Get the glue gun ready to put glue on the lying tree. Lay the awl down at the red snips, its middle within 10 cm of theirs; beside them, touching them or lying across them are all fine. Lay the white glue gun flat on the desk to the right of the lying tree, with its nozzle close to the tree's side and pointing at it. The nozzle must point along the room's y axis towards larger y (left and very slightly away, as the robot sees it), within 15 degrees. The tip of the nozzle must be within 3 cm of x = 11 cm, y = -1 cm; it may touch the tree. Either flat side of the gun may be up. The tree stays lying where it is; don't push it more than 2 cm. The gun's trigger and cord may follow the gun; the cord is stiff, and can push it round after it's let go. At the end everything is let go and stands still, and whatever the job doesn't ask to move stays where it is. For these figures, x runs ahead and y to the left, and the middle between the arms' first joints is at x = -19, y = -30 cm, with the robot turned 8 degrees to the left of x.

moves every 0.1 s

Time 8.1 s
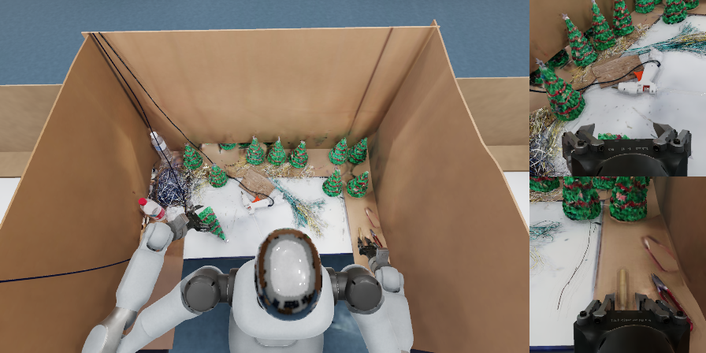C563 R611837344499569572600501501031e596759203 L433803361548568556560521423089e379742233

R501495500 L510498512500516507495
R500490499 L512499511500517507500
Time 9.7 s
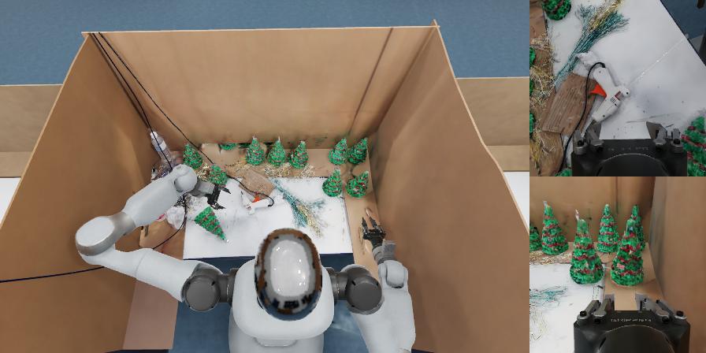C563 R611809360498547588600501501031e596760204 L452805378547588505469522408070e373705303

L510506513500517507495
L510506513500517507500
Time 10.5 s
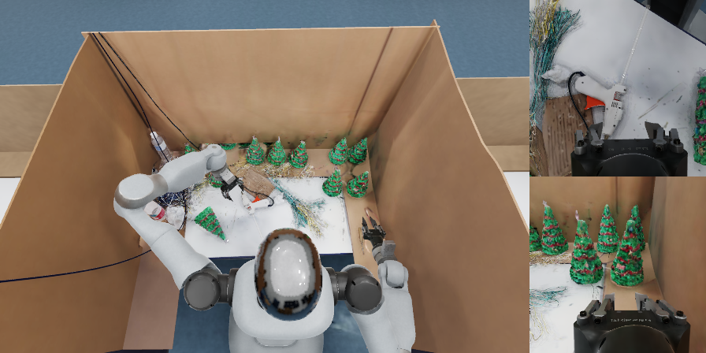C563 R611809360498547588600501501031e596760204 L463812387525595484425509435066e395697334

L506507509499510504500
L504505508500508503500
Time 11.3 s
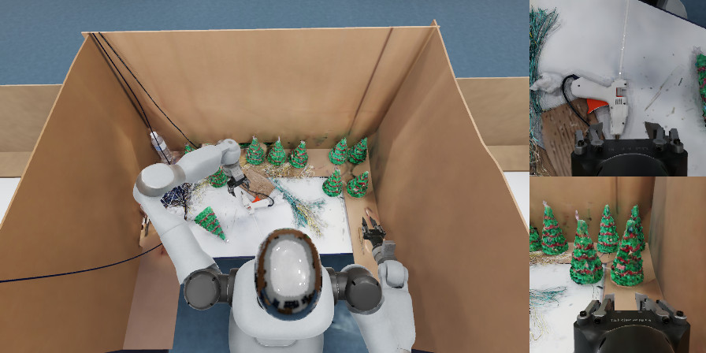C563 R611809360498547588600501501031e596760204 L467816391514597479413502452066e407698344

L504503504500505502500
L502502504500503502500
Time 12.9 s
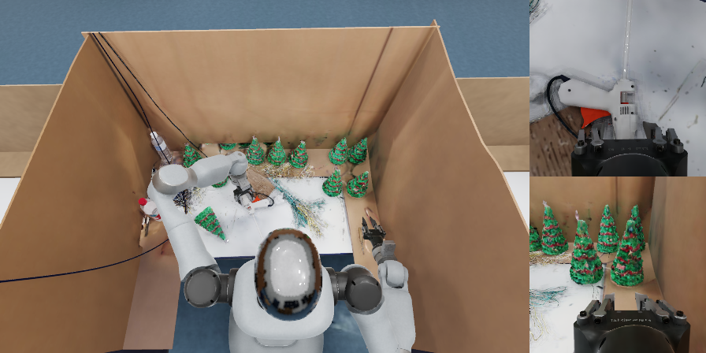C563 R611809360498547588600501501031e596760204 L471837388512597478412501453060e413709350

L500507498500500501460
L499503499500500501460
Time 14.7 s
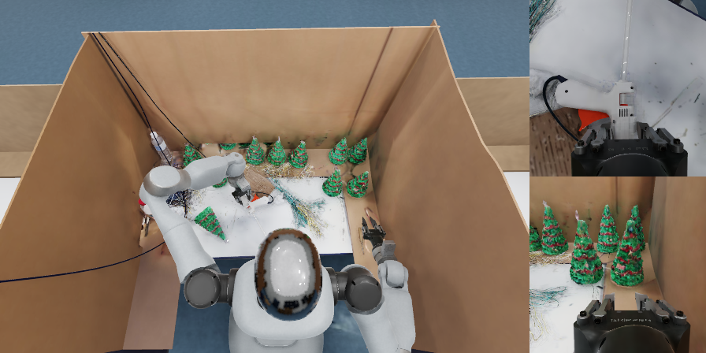C563 R611809360498547588600501501031e596760204 L470831384515597481420500439038e407705346

L495501472499481500490
L497500473499481500490
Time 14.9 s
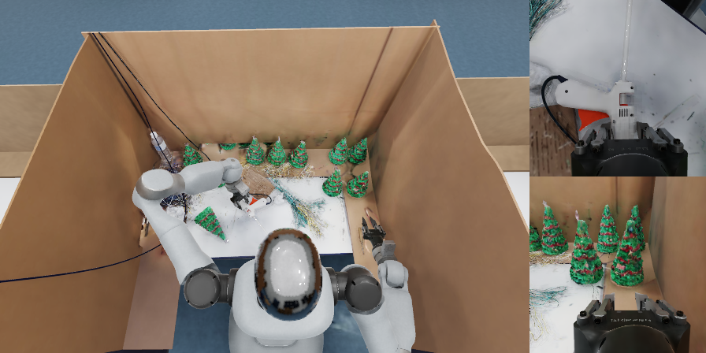C563 R611809360498547588600501501031e596760204 L468831379517597483430500428038e402705342

L497500474500482499490
L496500474500482499490
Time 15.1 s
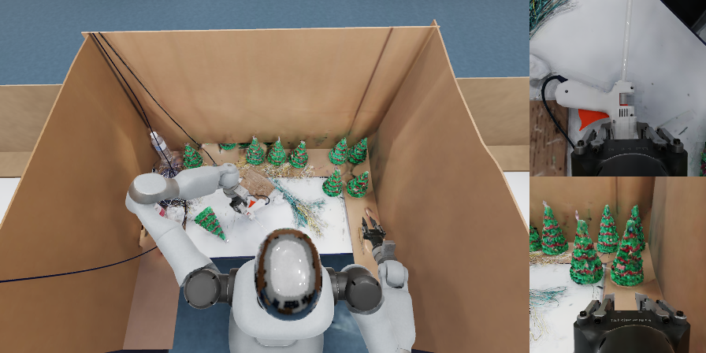C563 R611809360498547588600501501031e596760204 L467832374520597486441500419038e398705339

L496500472499482500490
L497500473500482500490
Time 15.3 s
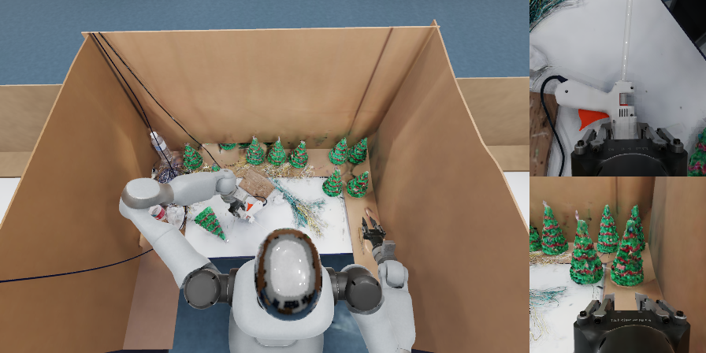C563 R611809360498547588600501501031e596760204 L466832369521597489453500412038e393705335

L498500474500481499490
L498501474499483499490
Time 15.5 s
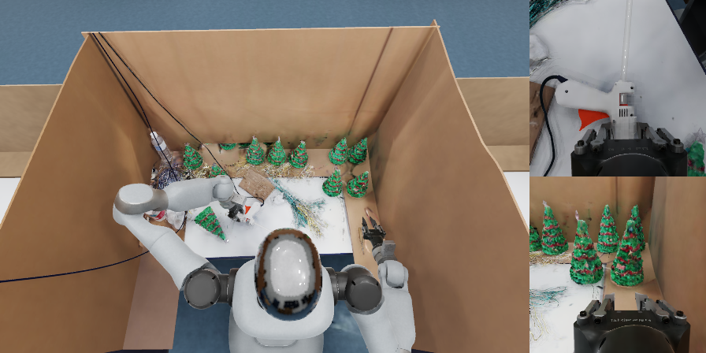C563 R611809360498547588600501501031e596760204 L465832364523597492467500406038e389706330

L499501482499490500490
L501504488500492500490
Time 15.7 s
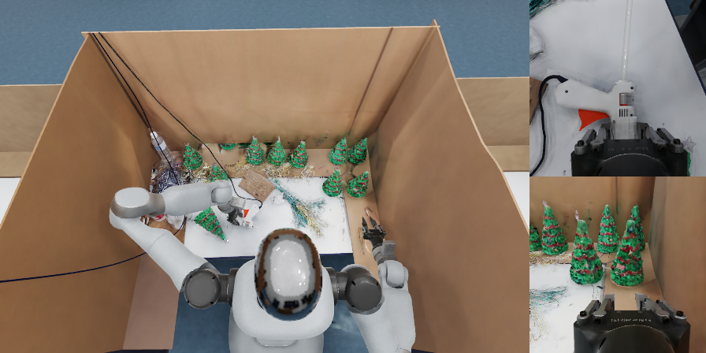C563 R611809360498547588600501501031e596760204 L464833361523597493473500404038e386708328

L501507492501491499490
L500508490500491499490
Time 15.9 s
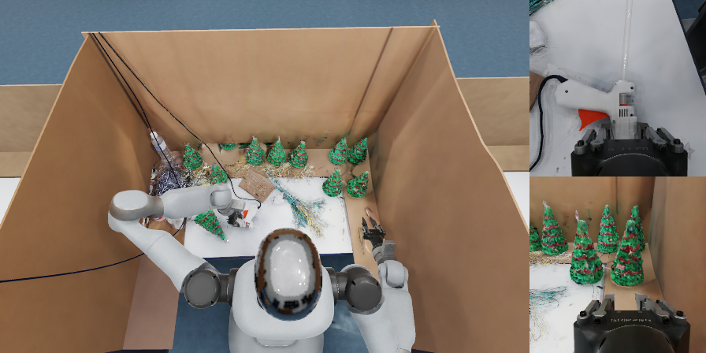C563 R611809360498547588600501501031e596760204 L464834359524597495480500402038e385709327

L500506493500493500490e500497500
L501503496500495500490e503493503
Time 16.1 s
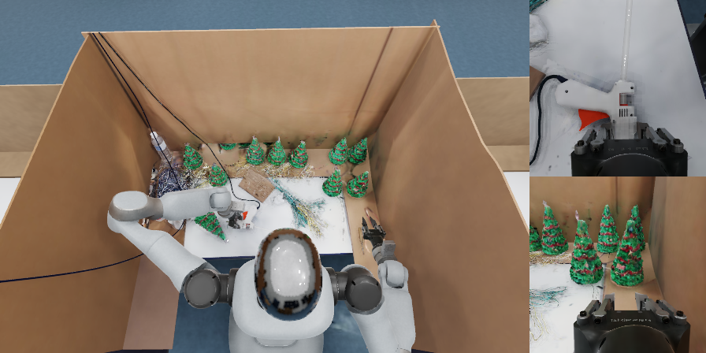C563 R611809360498547588600501501031e596760204 L464835358525597496485500401038e385709326

L499504497500496500490
L499505497500496500490
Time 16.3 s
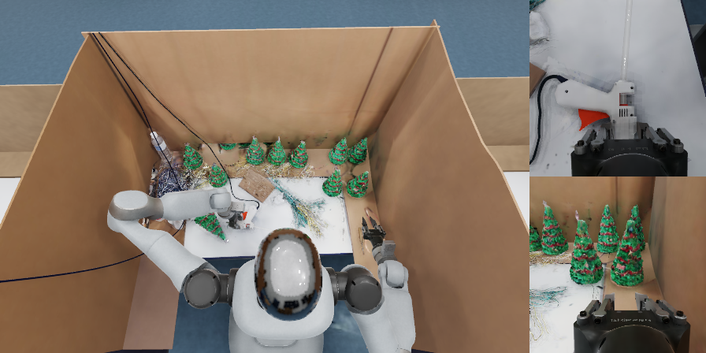C563 R611809360498547588600501501031e596760204 L464836358524597497488500401038e385709327

L499505496499496500490
L501505496500496500490e504494504
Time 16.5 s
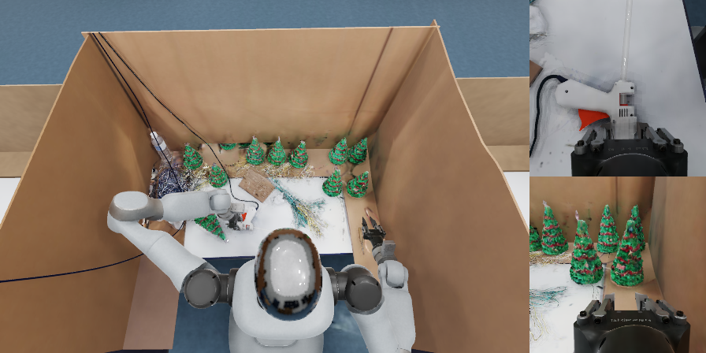C563 R611809360498547588600501501031e596760204 L464837357525597498491500400038e385709327

L501503499501497500490e506491505
L500501498
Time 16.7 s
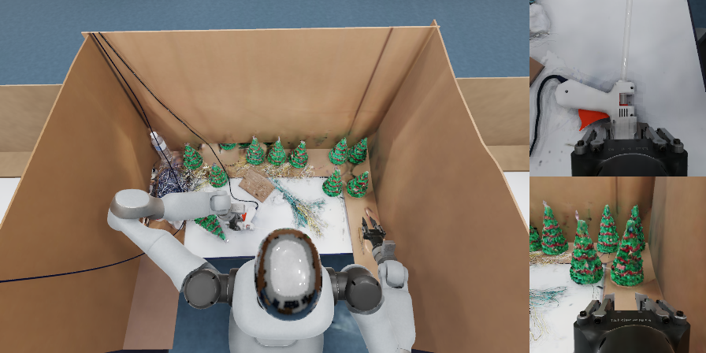C563 R611809360498547588600501501031e596760204 L464838357525597499493500400038e386707327

hold
hold
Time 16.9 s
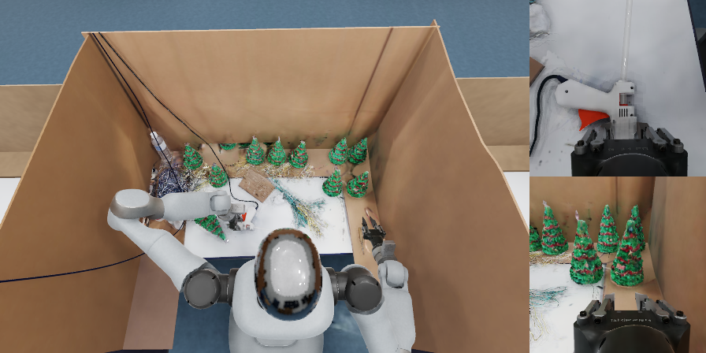C563 R611809360498547588600501501031e596760204 L464838357525597499493500400038e386707328

hold
hold
L500501499499500500522
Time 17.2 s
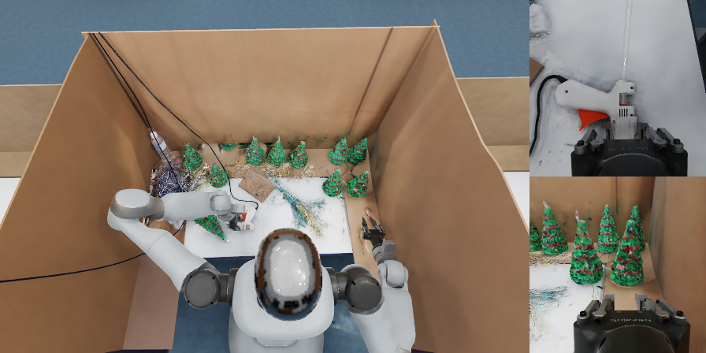C563 R611809360498547588600501501031e596760204 L464838357525597498493500400038e386707328

L500501499499500500522
L499500500500500500519
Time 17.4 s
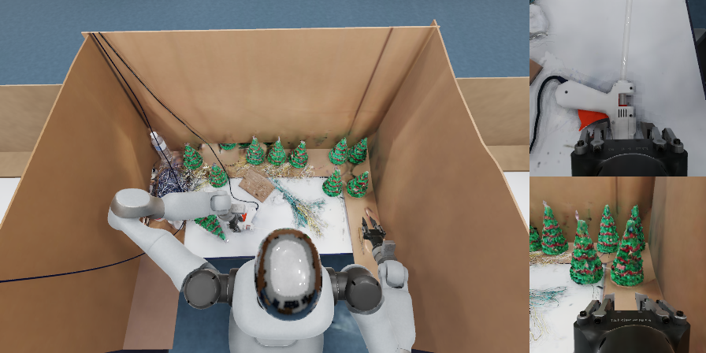C563 R611809360498547588600501501031e596760204 L464838356525597498493500400055e386707328

L499500501500499500506
hold
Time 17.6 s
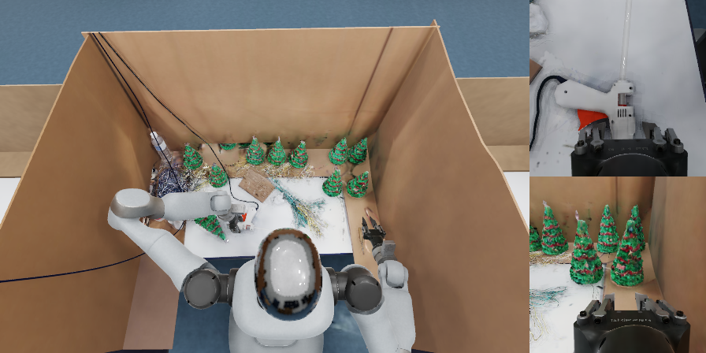C563 R611809360498547588600501501031e596760204 L464838356525597498493499400058e386707328

hold
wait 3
L498492501
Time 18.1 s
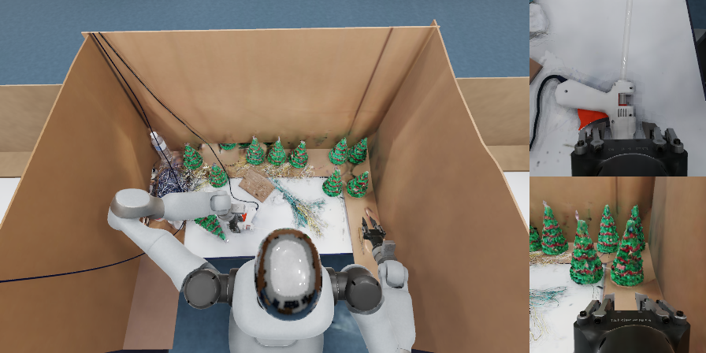C563 R611809360498547588600501501031e596760204 L464837356525597498494499400058e386707327

L496483501
L493467501500501497500
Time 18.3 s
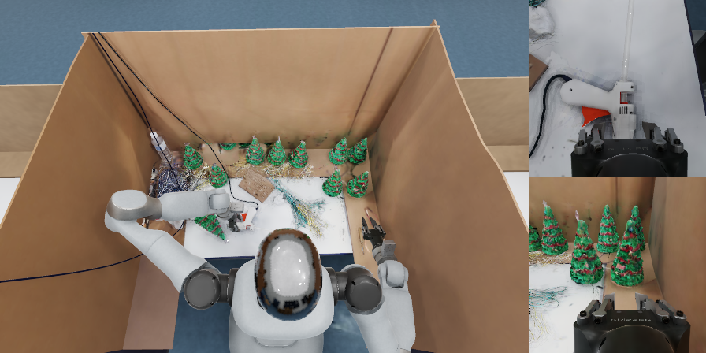C563 R611809360498547588600501501031e596760204 L463833357525597498494499400058e384704324

L490456499500501495500e484472469
L489449501500500493500e481474460
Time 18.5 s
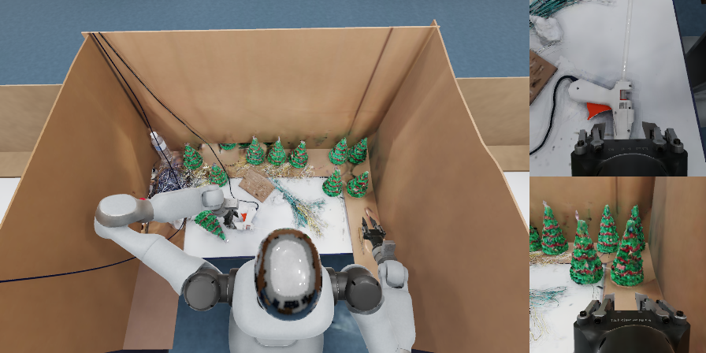C563 R611809360498547588600501501031e596760204 L460823357530595498493500400058e380700317

L490446499500500492500
L491458501500500493500
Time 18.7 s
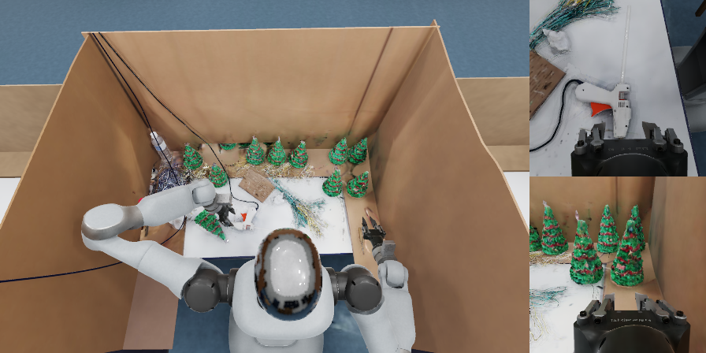C563 R611809360498547588600501501031e596760204 L458813357535594497494500400058e376697308

L495469501500501495500
L496485500
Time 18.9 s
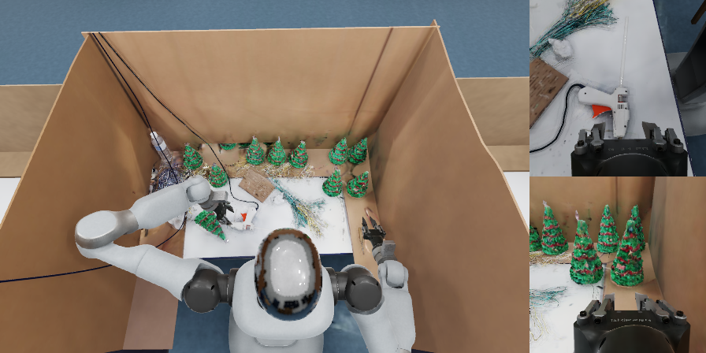C563 R611809360498547588600501501031e596760204 L457807357538593497493500400058e374697303

L498496501
hold
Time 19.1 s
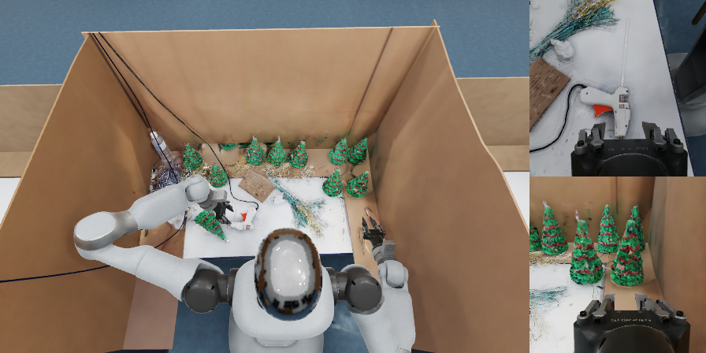C563 R611809360498547588600501501031e596760204 L457807357538593497493500400058e374697303

hold
hold
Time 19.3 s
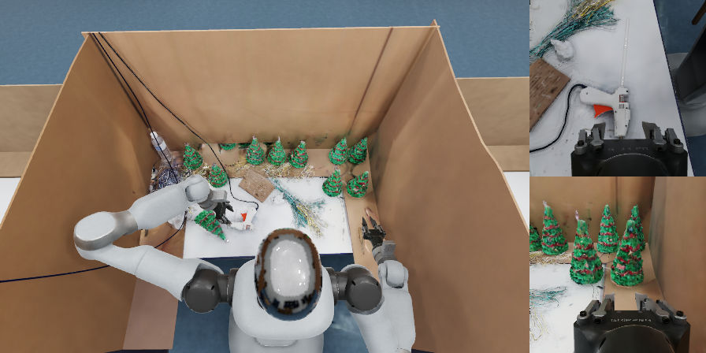C563 R611809360498547588600501501031e596760204 L457807357538593497493500400058e374697303

hold
hold
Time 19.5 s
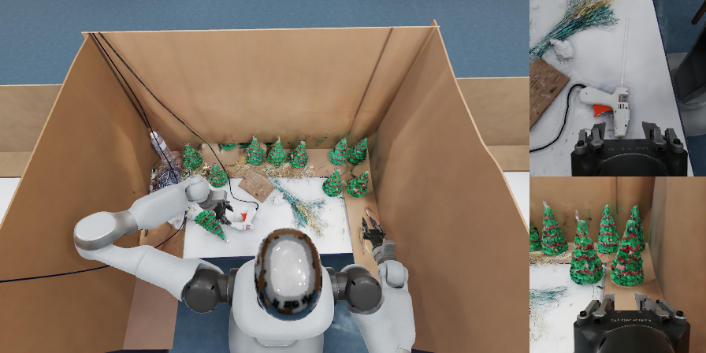C563 R611809360498547588600501501031e596760204 L457807357538593497493500400058e374697303

hold
hold
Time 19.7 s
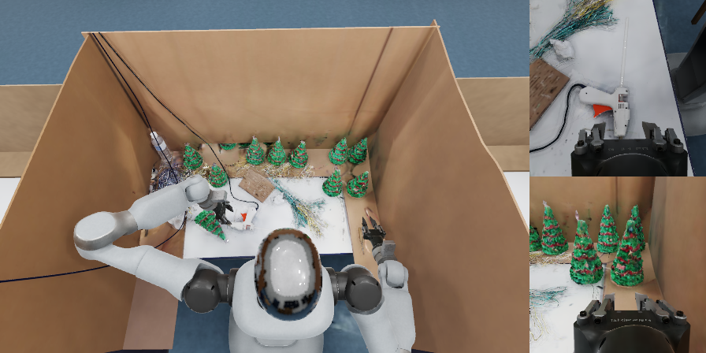C563 R611809360498547588600501501031e596760204 L457807357538593497493500400058e374697303

hold
hold
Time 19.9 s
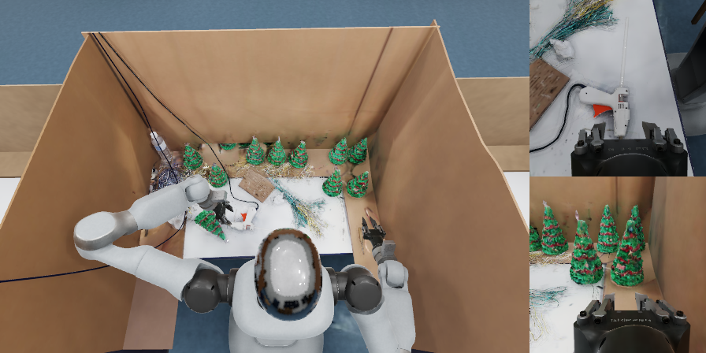C563 R611809360498547588600501501031e596760204 L457807357538593497493500400058e374697303

hold
hold
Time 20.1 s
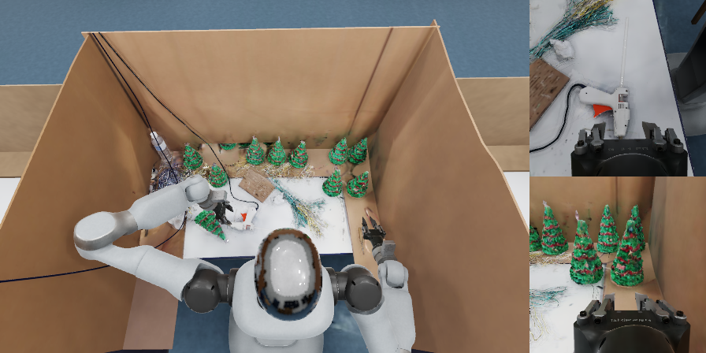C563 R611809360498547588600501501031e596760204 L457807357538593497493500400058e374697303

done
